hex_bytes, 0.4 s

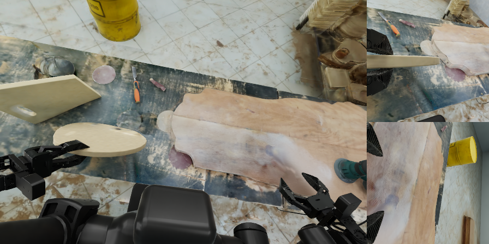R 488 677 52, -18 56 81, 98 1 21, 95. L -286 650 122, 58 70 41, -15 59 -79, 22. Camera 869, 9 93 35, 100 -10 0

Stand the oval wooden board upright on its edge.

8008008008008008000007FC6CD81870B80176CFFF
